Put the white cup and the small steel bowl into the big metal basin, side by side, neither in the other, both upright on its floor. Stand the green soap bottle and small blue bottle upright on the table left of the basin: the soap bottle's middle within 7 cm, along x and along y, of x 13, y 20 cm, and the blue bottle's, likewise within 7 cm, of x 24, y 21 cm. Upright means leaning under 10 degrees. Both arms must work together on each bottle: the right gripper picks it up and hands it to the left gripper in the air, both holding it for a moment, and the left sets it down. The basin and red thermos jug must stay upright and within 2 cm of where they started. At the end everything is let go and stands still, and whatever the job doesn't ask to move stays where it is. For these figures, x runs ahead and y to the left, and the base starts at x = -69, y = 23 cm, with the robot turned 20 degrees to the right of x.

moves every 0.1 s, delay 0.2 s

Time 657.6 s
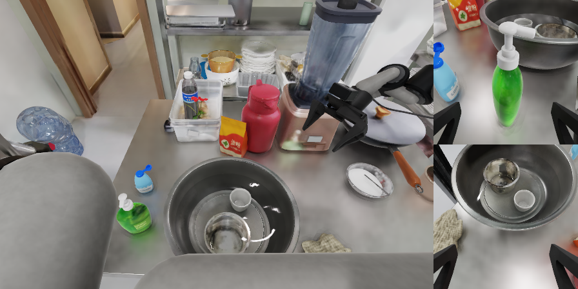C546 R561595340437567460447501585089e606534277 L427631307588531537539499408089e406549248

hold
hold
hold
hold
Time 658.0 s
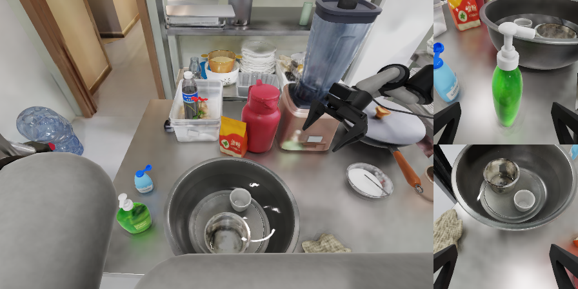C546 R561595340437567460447501585089e606534277 L427631307588531537539499408089e406549248

hold
hold
hold
hold
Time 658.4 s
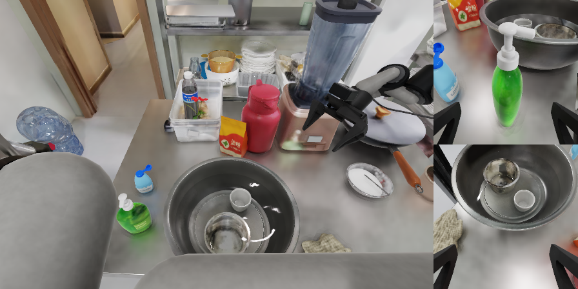C546 R561595340437567460447501585089e606534277 L427631307588531537539499408089e406549248

hold
hold
hold
hold
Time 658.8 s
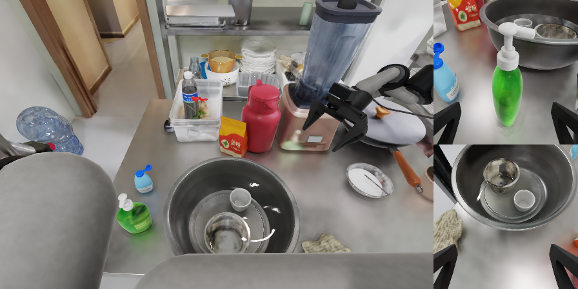C546 R561595340437567460447501585089e606534277 L427631307588531537539499408089e406549248

done
